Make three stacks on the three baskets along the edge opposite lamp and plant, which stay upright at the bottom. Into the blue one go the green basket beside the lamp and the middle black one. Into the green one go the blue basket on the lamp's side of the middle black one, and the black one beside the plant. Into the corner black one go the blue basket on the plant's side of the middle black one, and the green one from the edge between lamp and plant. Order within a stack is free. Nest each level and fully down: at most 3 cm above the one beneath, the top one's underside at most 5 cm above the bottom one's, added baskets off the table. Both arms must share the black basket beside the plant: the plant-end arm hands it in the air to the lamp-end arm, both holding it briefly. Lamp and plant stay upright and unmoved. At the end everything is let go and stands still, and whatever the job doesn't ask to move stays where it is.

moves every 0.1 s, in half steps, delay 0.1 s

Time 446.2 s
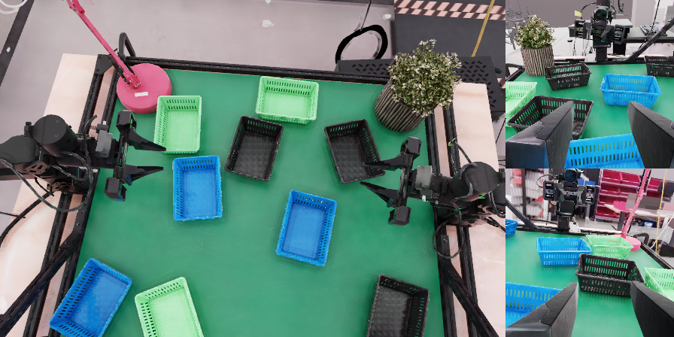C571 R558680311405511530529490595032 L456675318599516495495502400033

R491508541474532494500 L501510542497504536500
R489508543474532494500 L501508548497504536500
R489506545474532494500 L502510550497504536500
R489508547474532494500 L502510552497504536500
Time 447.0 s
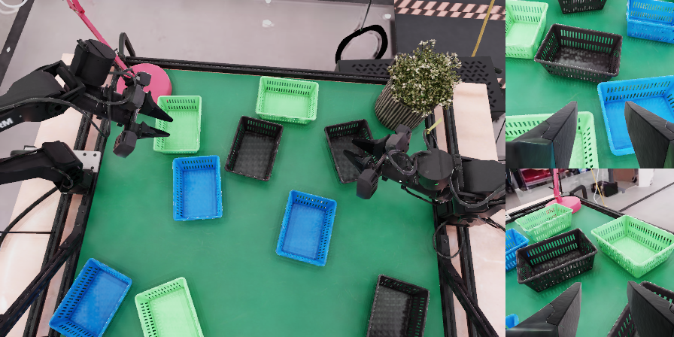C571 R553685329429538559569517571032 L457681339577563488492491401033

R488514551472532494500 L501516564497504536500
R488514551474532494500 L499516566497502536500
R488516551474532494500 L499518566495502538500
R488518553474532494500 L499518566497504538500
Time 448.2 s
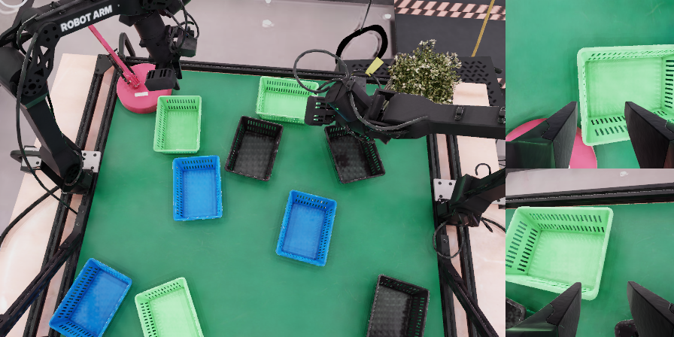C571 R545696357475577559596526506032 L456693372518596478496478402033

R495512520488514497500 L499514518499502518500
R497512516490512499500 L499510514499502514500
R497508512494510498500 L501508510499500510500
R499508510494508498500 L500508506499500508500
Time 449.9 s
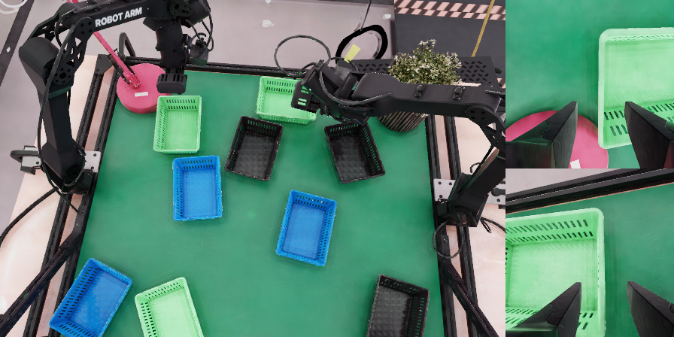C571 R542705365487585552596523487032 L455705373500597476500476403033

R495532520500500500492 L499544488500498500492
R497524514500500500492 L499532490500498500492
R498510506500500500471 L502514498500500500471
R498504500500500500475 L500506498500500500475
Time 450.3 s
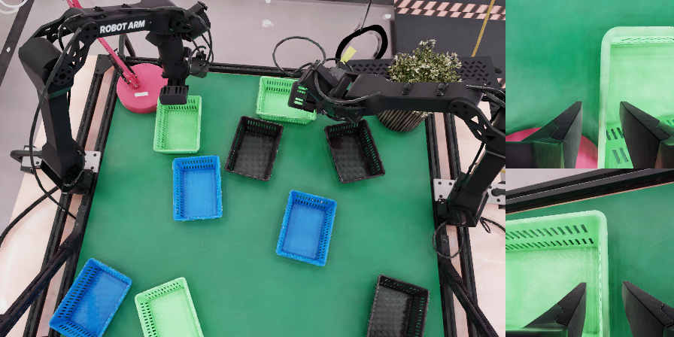C571 R542710368487585552596523486012 L454711371500597476502476403013

R500500500500500500488 L500498500500500500488
L500500500
hold
hold
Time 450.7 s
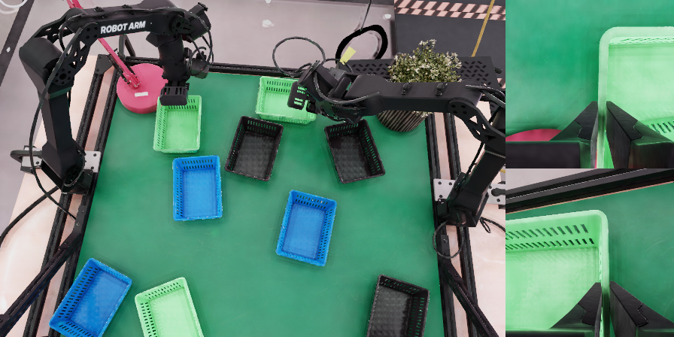C571 R542710368487585552596523486005 L455711372500597476502476403005

R502472498 L500472498
R502444496500498500496 L498446496
R508416473500488502496 L492422476500504500497
R517408451500478502496 L489412457500508500497
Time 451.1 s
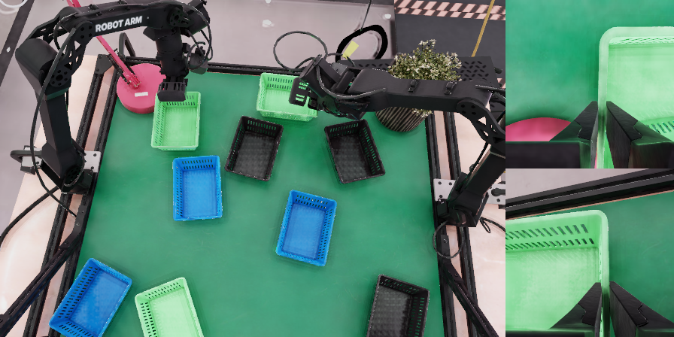C571 R543701367485585551597523489005 L454702370500597476501476403005

R522434436500474500496 L484432441500508500497
R523464434502474500496 L482460437500508500497
R523480432500474498496 L482476437500508500497
R515486455500482498496 L489484459
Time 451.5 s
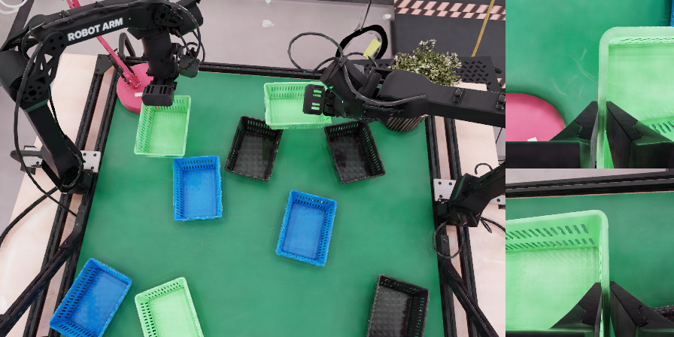C571 R547691354476584548597523507005 L451692358499597476495476403005

R515490453500484500496 L489490457500506500497
R522494440500480500496 L484492445500508500497
R523492428500474500496 L481490431500510500497
R517494453500482500496 L489494455
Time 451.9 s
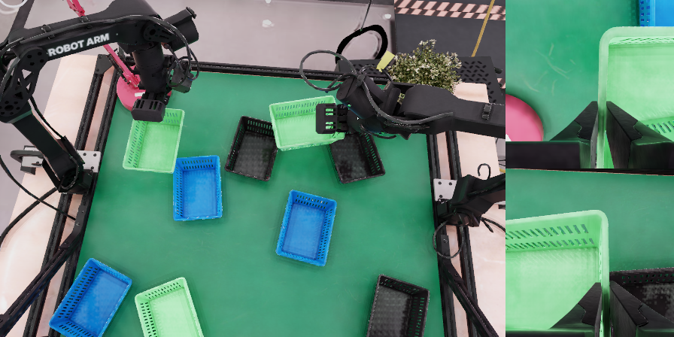C571 R551689342470585544595523521005 L448690347497597476490476403005

R517496455500482500496 L489496457500506500497
R522496442500478500496 L484496445500506500497
R523498428500474500496 L481496431500508500497
R515498453500484500496 L487496453
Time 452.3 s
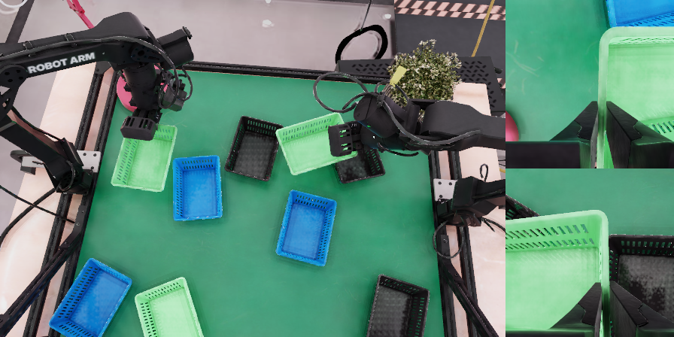C571 R555688331463585539591523535005 L445689337496597477486476404005

R517500453500484500496 L487498455500506500497
R520498440500480500496 L484498445500506500497
R525500428500474500496 L481498431498508500497
R517500453500484500496 L489498455
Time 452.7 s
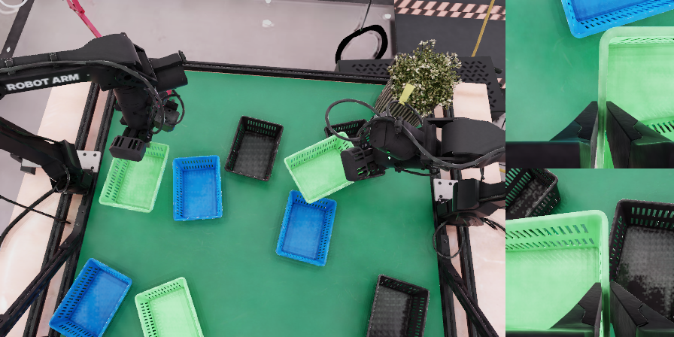C571 R558687320458585533585523547005 L442688326495597477481476405005

R517500455500484500496 L489500455500506500497
R520500442500480500496 L484500443500508500497
R525502428500474500496 L481500431500508500497
R517500453500484500496 L487500455
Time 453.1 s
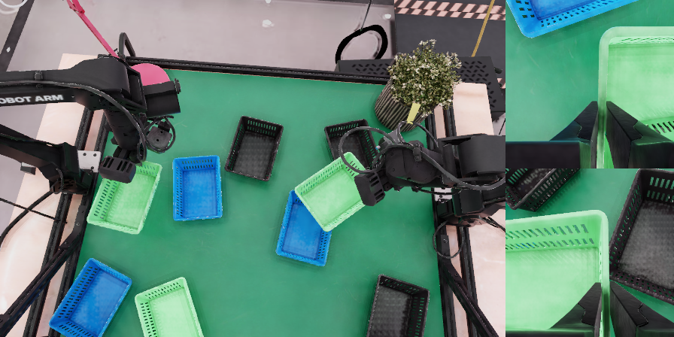C571 R562687308454585527578523558005 L438688315494597477477476406005

R517500455500484500496 L487500455500506500497
R520500442500480500496 L484502443500508500497
R525502428500476500496 L481502431500508500497
R517502455500486500496 L489500455
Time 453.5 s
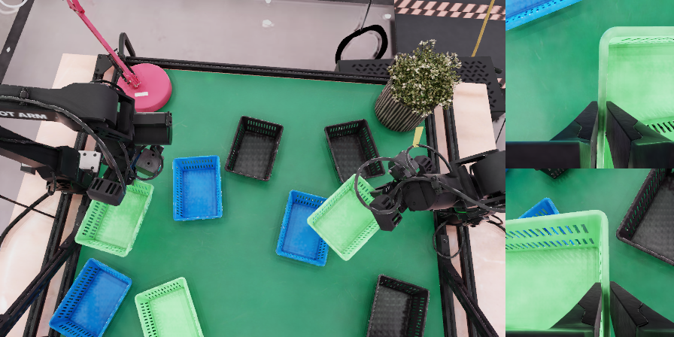C571 R566688297451585521569523569005 L435688304493597477473476407005

R517502455500486502496 L489500455500506500497
R520502442500480500496 L484502445500508500497
R525504428500476500496 L481502431500508500497
R515502455500486500496 L489502455
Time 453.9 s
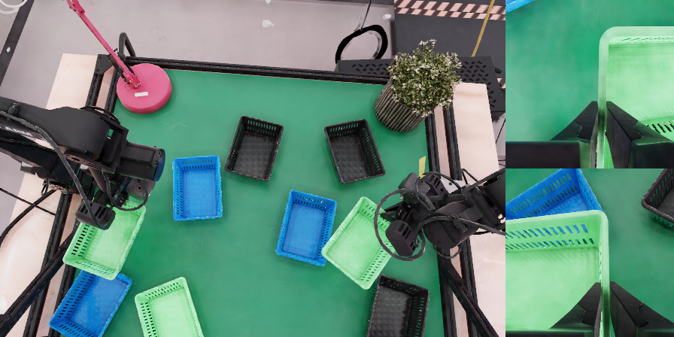C571 R570688286449585514559523577005 L432689293492597478468476408005

R515502455500484500496 L489502455500504500497
R520502442500482500496 L484502445500508500497
R525502428500476500496 L481502431498508500497
R515502453500486502496 L489502455
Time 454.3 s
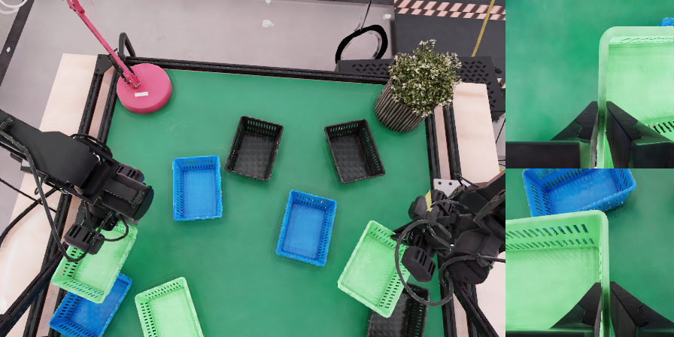C571 R574689275447585508550523584005 L429689282491597478464476410005

R515504453500484500496 L489504455500504500497
R516506447500482500496 L488504449500506500497
R518506447500482500496 L484504445500508500496
R515504457500488502496 L489504459
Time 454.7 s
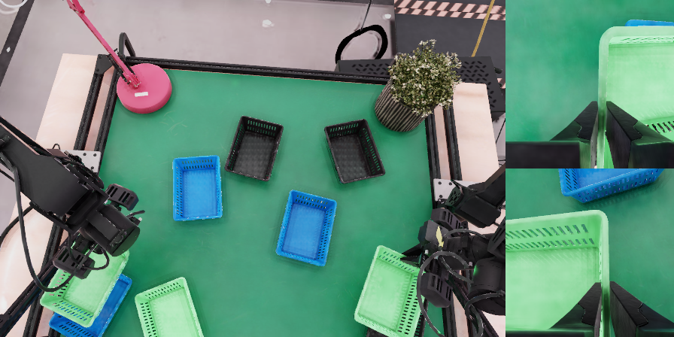C571 R578690265447585501539523589005 L427690273490597478461476411005

R510502471500492500496 L494502470
R506504477498494500496 L494506478500502500496
R507506479500494500496 L495506480
R507506479500494500496 L495508482
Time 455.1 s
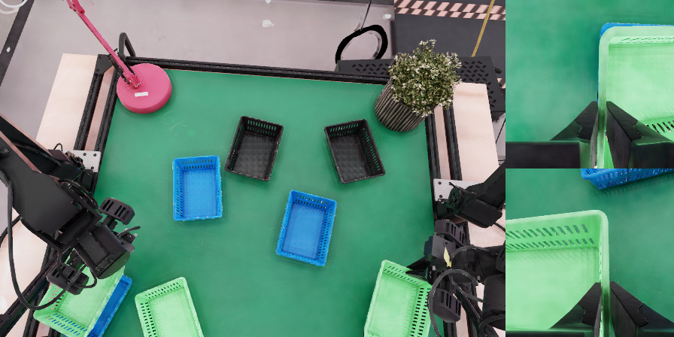C571 R580691260446584498534523591005 L425691267490597478459476412005

R505506486500494500496 L497506484500502500497
R503504488 L497504488
R503504490 L497502490
R503504490500498500496 L499502490
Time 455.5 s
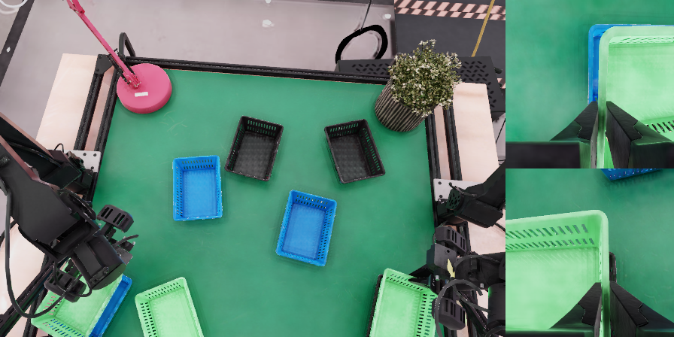C571 R581692257447584497531523592005 L424692265490597478458476412005

R501502492 L499504490
R501502492500496500496 L499504490500502500497
R502502494 L497502492
R502502496
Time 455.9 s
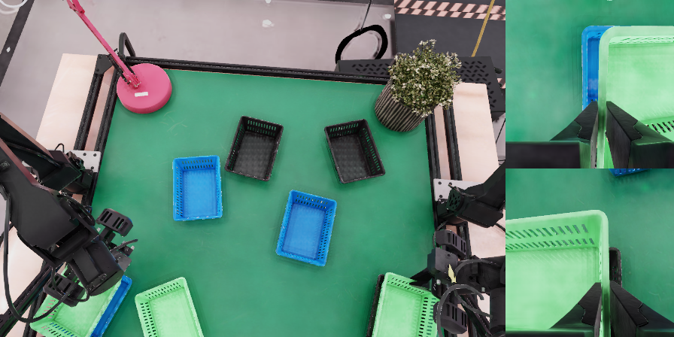C571 R581692255446584496530523593005 L424693263490597478458476413005

hold
hold
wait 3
R508518501 L500520498
R516534505 L500540498
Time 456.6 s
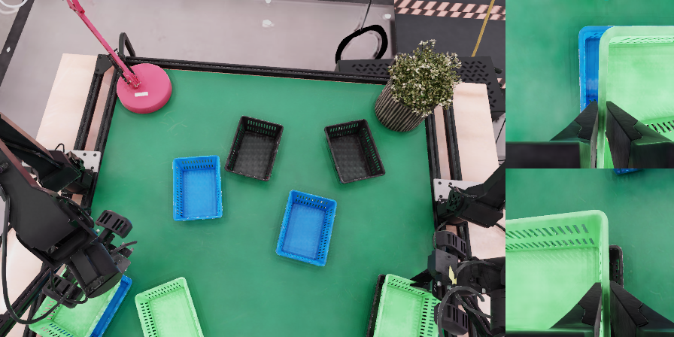C571 R582694255447584496529523593005 L424694263490597478458476413005

R514546503 L500550498
R508548501500502500496 L500550500
R502538500 L500538500
R500526500 L500526500
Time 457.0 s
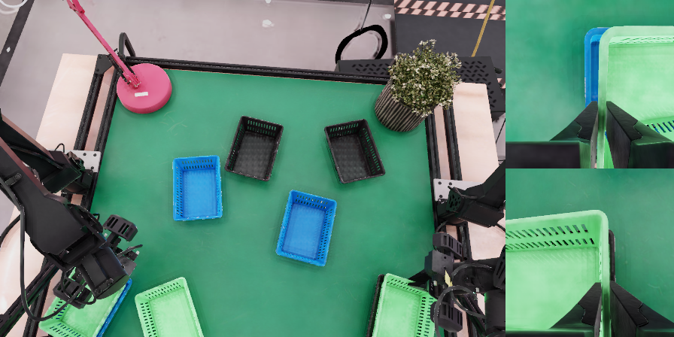C571 R584703256447585497530523593005 L424703263490597478458476413005

R500512498500500500514 L500512500500500500515
R500504500500500500514 L500504500500500500515
R500498500500500500512 L498500500500500500512
hold
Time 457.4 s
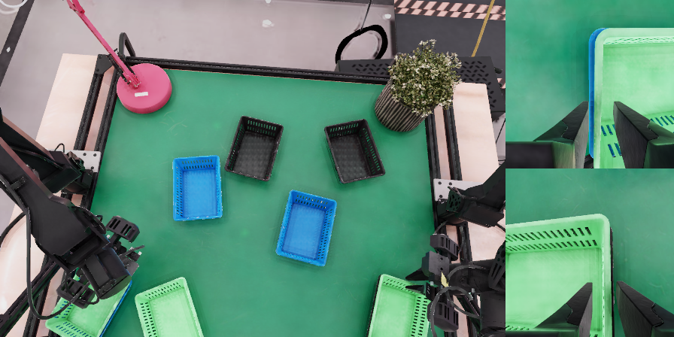C571 R584704256447585497530523593018 L424705263490597478458476413018

hold
hold
hold
R502484502498500500513 L509478511500498498513
R506470506500500500513 L516452523500498496513
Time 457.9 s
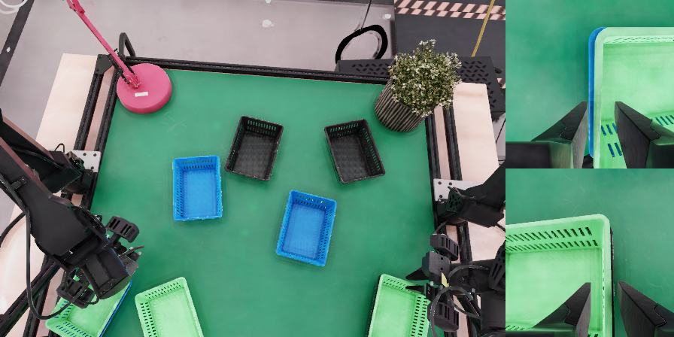C571 R584703256447584496530523592023 L425703263491597477458476412023

R501466512500500500507 L531454538498496494508
R495470520 L538468549497496492500
R490470525 L544476555495494490500
R493480517 L527484536498498494500
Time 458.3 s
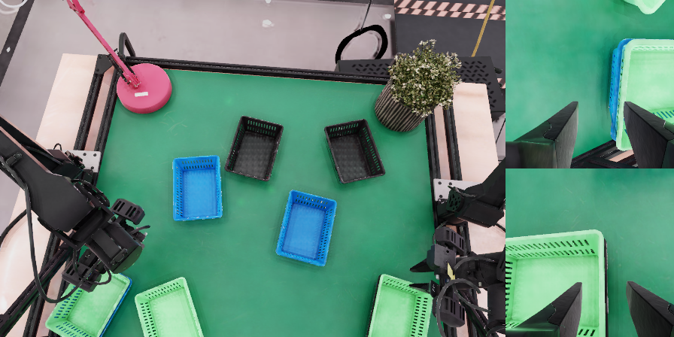C571 R583696259447585497530523592030 L431696272495597476460476412031

R489488519 L527490536498498494500
R484490527500498500500 L535492548497496492500
R478490534 L544492559497494490500
R485494521 L527496538500496494500
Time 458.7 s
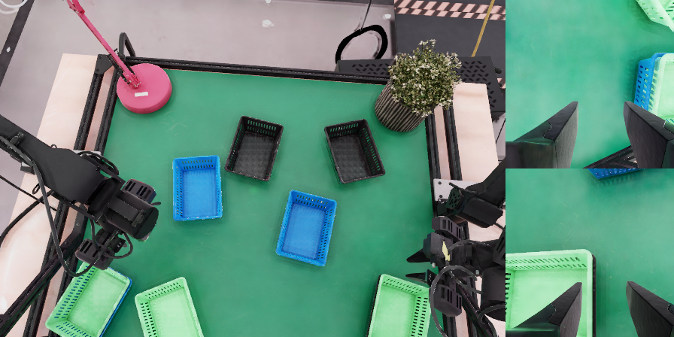C571 R580694264447585496530523593030 L439694281502597474461477411031

R485496521 L529496538498496496500
R482498527500498500500 L537496547498496494500
R476496534 L546496559497496490500
R485498519 L527498536498498494500
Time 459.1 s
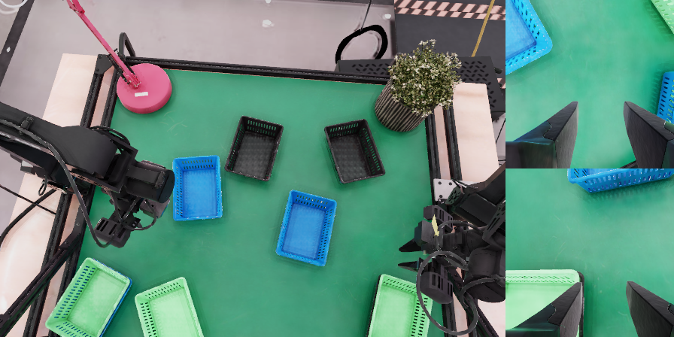C571 R576693270447585496529523593030 L445693291507596473463477410031

R485498521 L529498538498496496500
R480498527 L537498547498496494500
R474498534 L546498559497496492500
R485500519 L529498536498498494500
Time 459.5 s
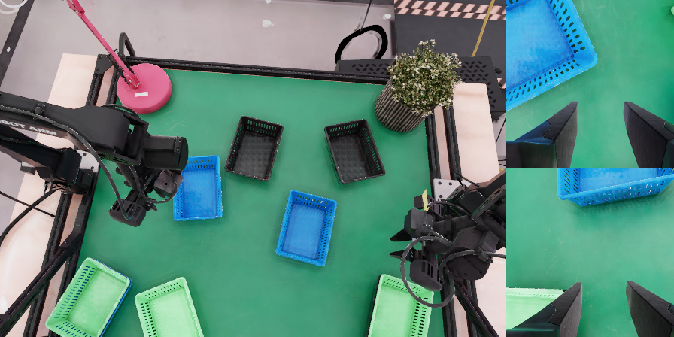C571 R572693275447585496529523593030 L453693300511595472465477409031

R485500519500498500500 L529498536498496494500
R480502527 L537500547497496492500
R474500534 L546498559497496490500
R485500521 L529498536
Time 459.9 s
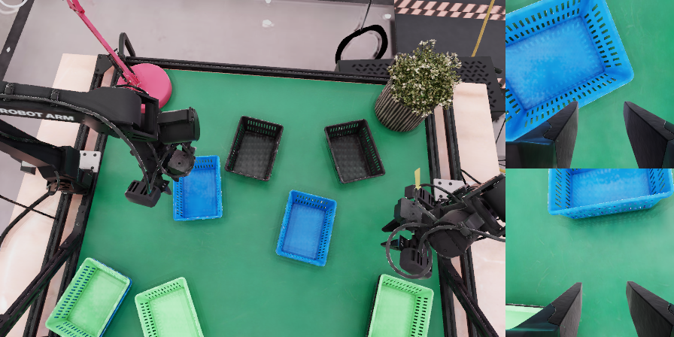C571 R568692280447585495528523593030 L460693309517594470466477409031

R483500519 L529500536498496496500
R478500524500498500500 L539500547498496494500
R474500532 L546500561497496492500
R485500519 L529500536498498494500
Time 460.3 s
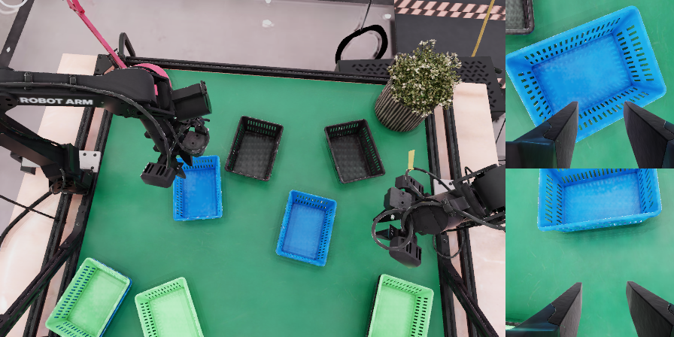C571 R564693285447585495528523593030 L467692318521593469468477408031

R483502519 L529502536498496494500
R478502526 L539502545498496494500
R472500532500498502500 L548500559497494492500
R483500521 L531500536
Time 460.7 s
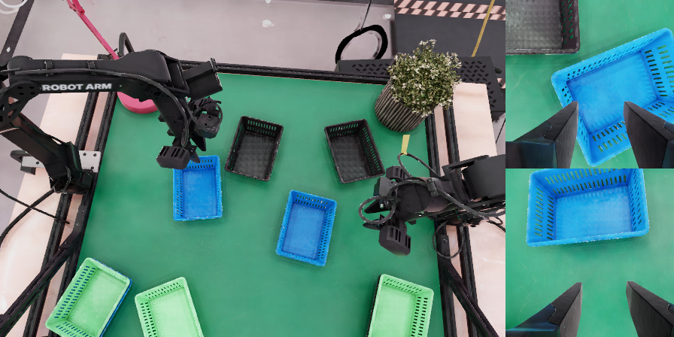C571 R560693290447585495528523593030 L474693327526591468470477408031

R483502519 L529500538498498494500
R478504524 L539502547498498494500
R472504532 L548502559497496492500
R481502519 L531500536498496494500
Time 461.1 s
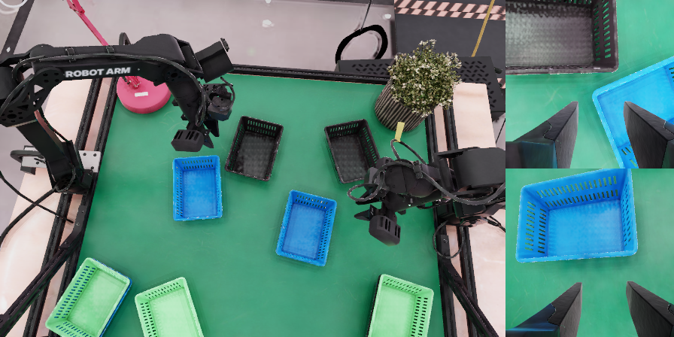C571 R556694295447584494527524593030 L481693336530590468471476407031

R483504519 L531502536498496494500
R478504524500498500500 L539504545498496494500
R472504530 L548504557497496492500
R481502517 L531502536
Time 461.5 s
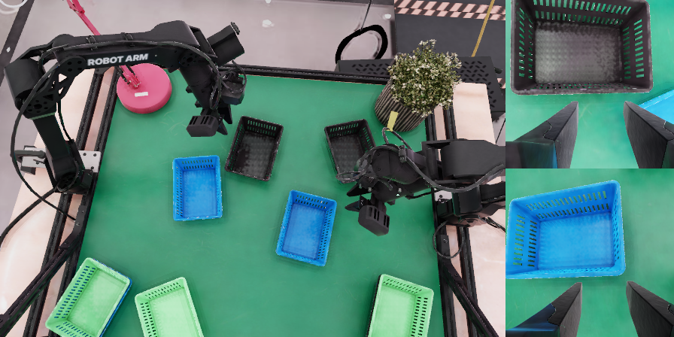C571 R552694299447584494527523593030 L489694345535588467473476407031

R481506515 L530504534498498496500
R477508520 L537506538498498494500
R477508522 L537506541498496494500
R483508515 L530506532498496496500
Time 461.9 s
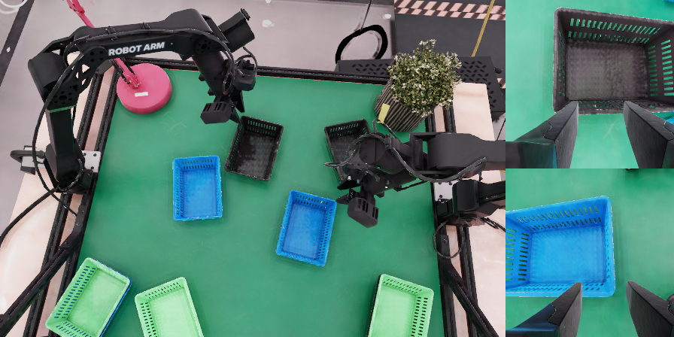C571 R548696303447584494527524593030 L495695352539586467474476407031

R489506509 L522504521
R490506505 L517508515500500498500
R490508505 L517510511
R490508505 L517508509500498498500
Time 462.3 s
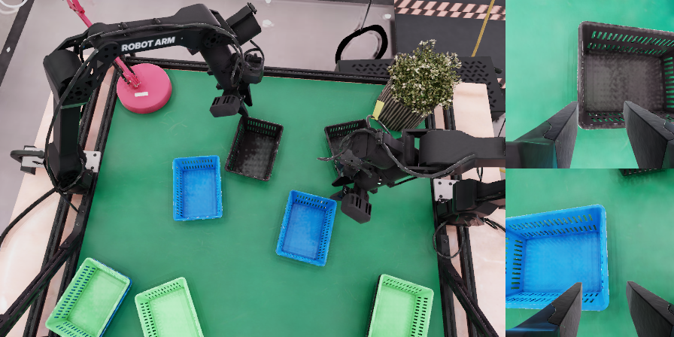C571 R546697304447584494527524593030 L499697356540585466474475407031

R492508503500498500500 L513506507
R494504502 L510506505
R496504500 L508506505498500498500
R498504500 L508506505
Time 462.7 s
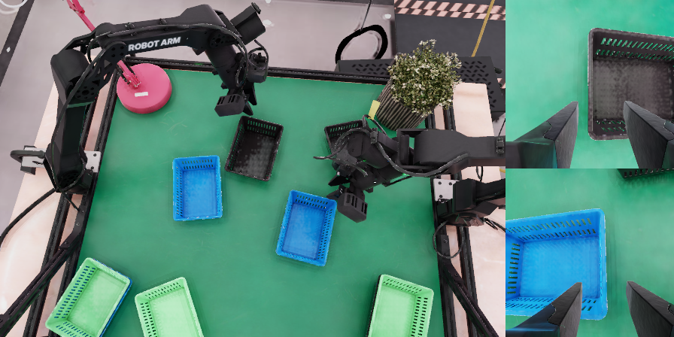C571 R544698305447584494526524594030 L502698357541585467474476406031

R496506500 L508504505
R496506502 L508504505
R496504502 L504504504
L502502500
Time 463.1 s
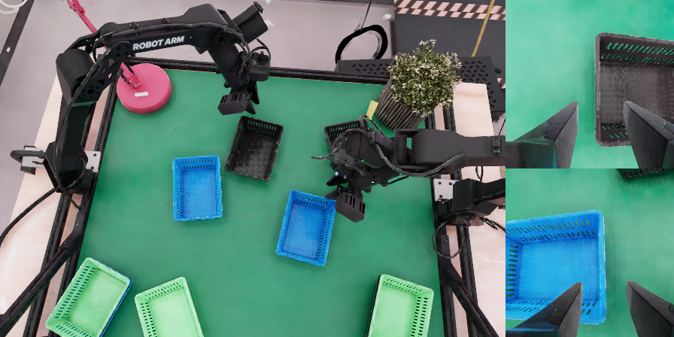C571 R544699305447584494526524594030 L503699358542584466475475407031

hold
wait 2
R490520499 L510520493
R480540497500498500500 L517540485
R474550496 L523550480
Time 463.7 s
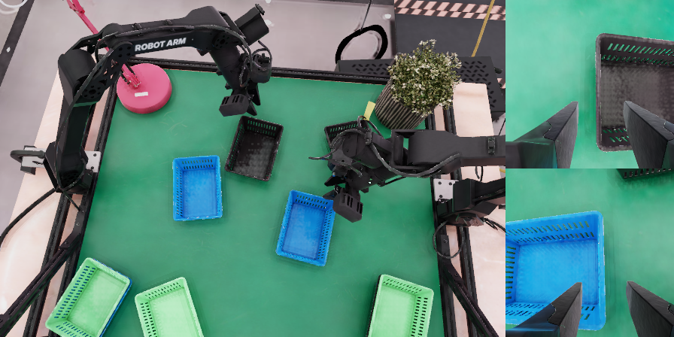C571 R541703305447584493526524594030 L505703357542584466474475407031

R472548496 L523550480
R478536496500500498493 L519538487500498500493
R484526497500500498493 L513528491500498500493
R492512499500500500472 L506512496500500500471
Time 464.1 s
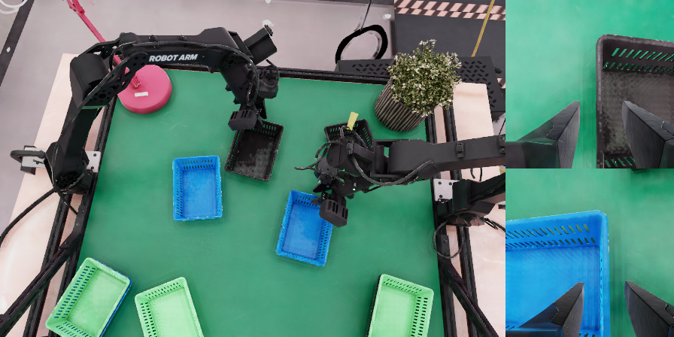C571 R537710304448585493525523594024 L509710354542584466475475406025

R498504500500500500475 L502504498500500500475
R502502500500500500488 L500500500500500500488
hold
hold
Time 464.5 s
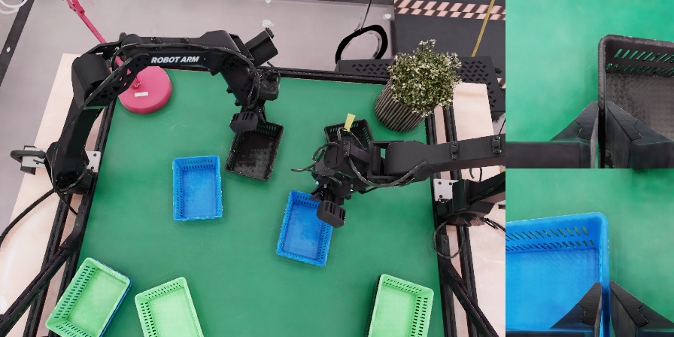C571 R537711304447585493525523594005 L509711353542584466475475406005

hold
R500484500 L500472498
R500468500 L498446496
R502446498 L483420483
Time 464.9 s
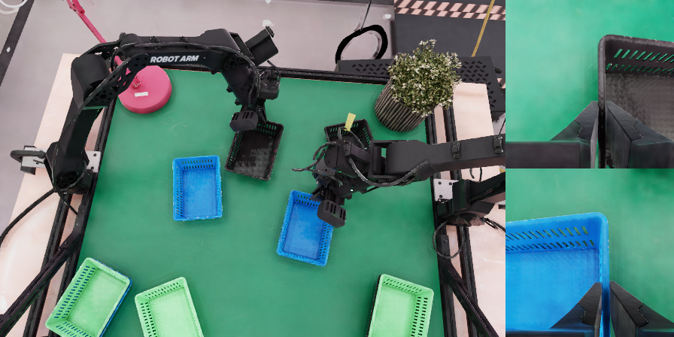C571 R537708304448585493525523594005 L508706353542584466475475407005

R506436494 L468410468500502500497
R509442489 L459434455
R513454487 L454460451500504500497
R513460487 L454474449
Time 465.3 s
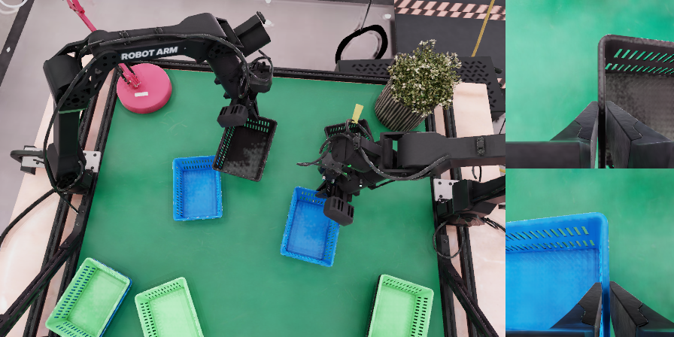C571 R538697303447585493525523594005 L501692345541584466473475407005

R517464481 L452478449500504500497
R522472474 L452484447
R524474474 L450490445498504500497
R526480472500502500496 L450490447
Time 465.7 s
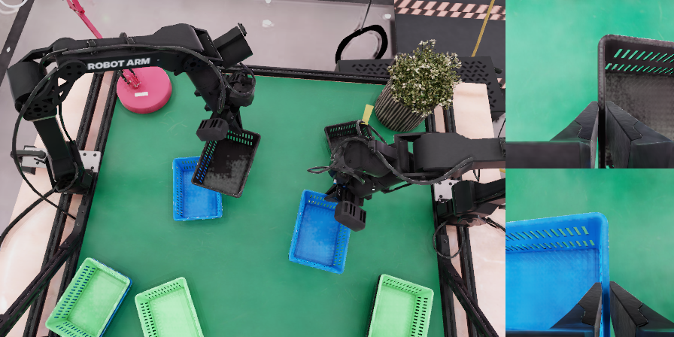C571 R543691298447585493525523594005 L492688335541584465471475408005

R528484470 L450494445500504500497
R530488468 L450494445
R530488468 L450496445500504500497
R530492468500502500496 L450496445
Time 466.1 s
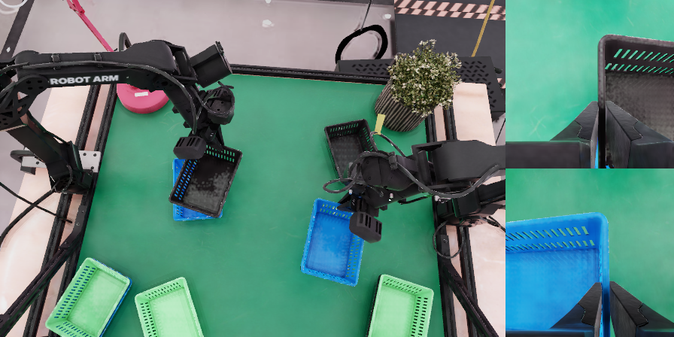C571 R548688292447585493525523594005 L481687324540584464469475408005

R530494468 L450496445500504502497
R530494468 L450496445
R530494468 L450496445500502500496
R530496468 L448500446
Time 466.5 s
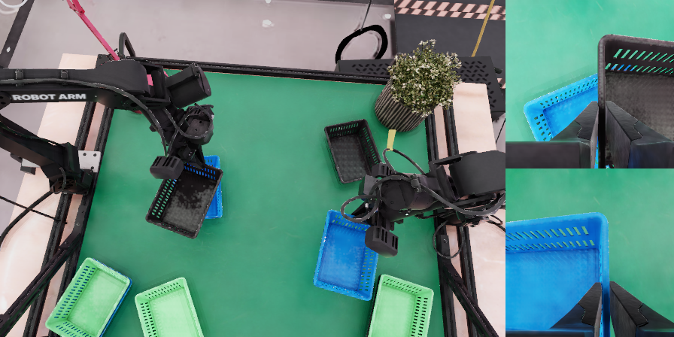C571 R554686285447585494526523594005 L471686313539584463466475409005

R532498468498502500496 L450500445500504500497
R530498466 L450498445
R530498468 L450498447
R530498468 L450500445498502500496
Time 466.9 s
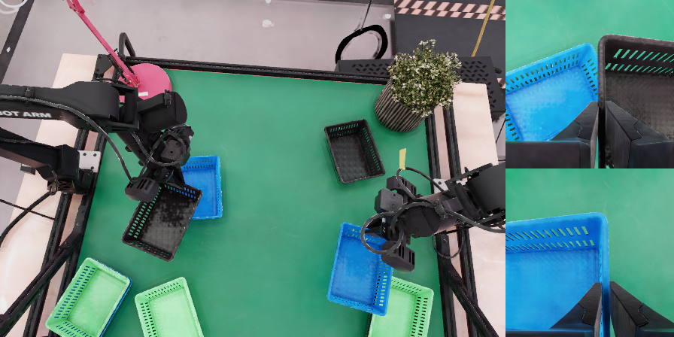C571 R560686278447585494526524594005 L461685302539584462465476410005

R532498468 L450502445498504500496
R530498468 L450500445
R530500468500502500496 L448502446500504500496
R530500468 L450500445
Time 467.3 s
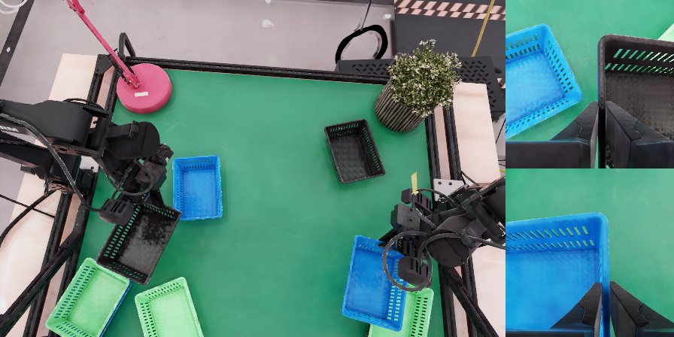C571 R567686272447585494527523594005 L451685291538584461462475411005

R530498466 L450500445
R528500466 L450502445500502500496
R528502468500502500496 L450504445
R528502468 L450504445500504500496
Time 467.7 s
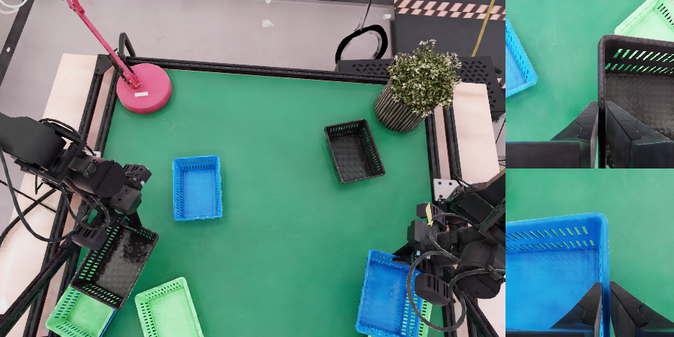C571 R573686265447585495527523593005 L441685280537584460460475412005

R517500481 L472502468
R517502481 L472502470
R520504477 L467504464
R522504474 L463506461500502502496
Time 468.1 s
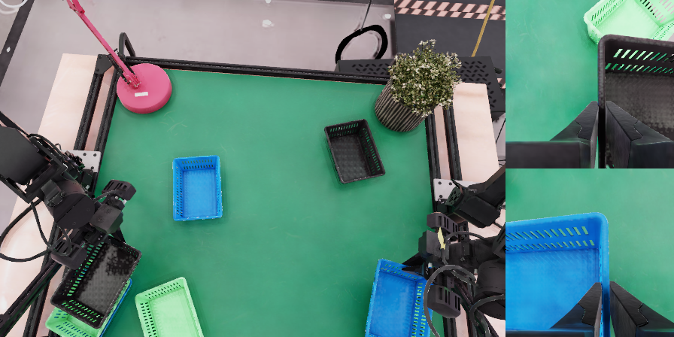C571 R577686261447585495527523593005 L433686272536584459459475412005

R515502481 L472504468
R511502487500502502496 L480502477
R507504489 L485504483
R507506491 L487506485
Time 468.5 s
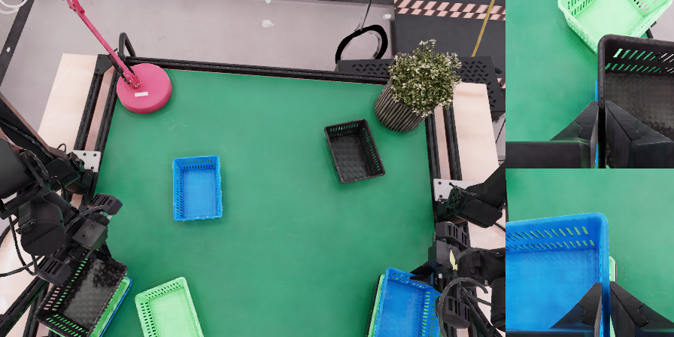C571 R580687258446584496529523593005 L429687267536584459458475413005

R506508494 L487508487
R506506494 L491506489
R504504496 L491506491
R504504496 L493504492
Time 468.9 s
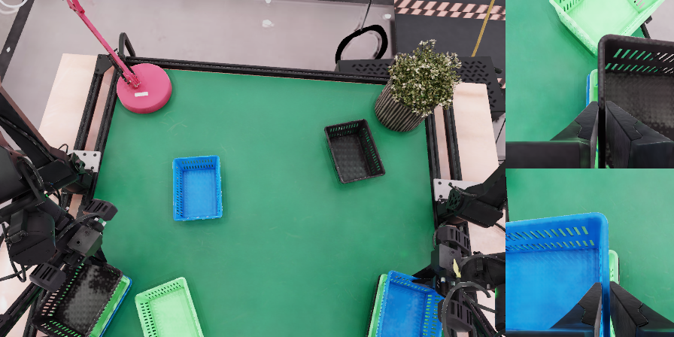C571 R581688256446584496528523593005 L427688264535584459458475413005

R504504496 L493504492500502500496
R504502496 L494504494
R502502496 L494504494
R502502498 L496504496
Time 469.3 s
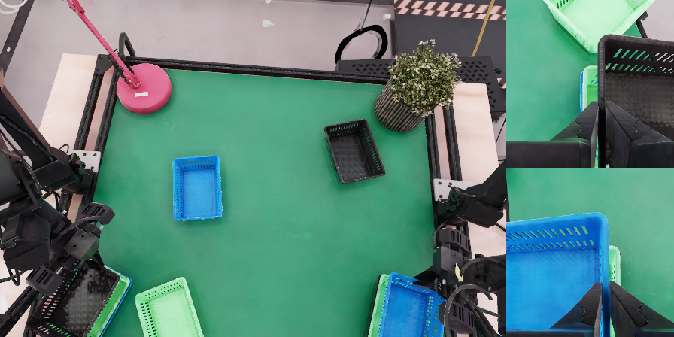C571 R581689256446584496528523593005 L425688263535584459457475413005

hold
hold
hold
hold
